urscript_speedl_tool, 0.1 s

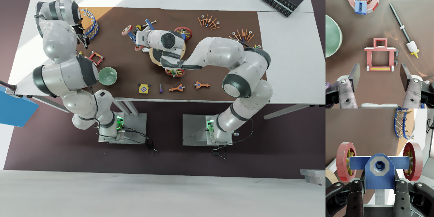R -155 881 679, -53 65 54, -54 -75 38, 41. L -520 945 668, -12 97 -23, -85 2 52, 66. Camera 1142, 0 97 25, 100 0 0

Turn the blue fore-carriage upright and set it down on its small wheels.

speedl(in_tool([0.025, -0.010, 0.114, 0.08, 0.09, 0.68]), a=5) # right
rq_move(254) # right
speedl(in_tool([0.017, -0.005, -0.001, -0.01, 0.05, -0.03]), a=5) # left
rq_move(66) # left
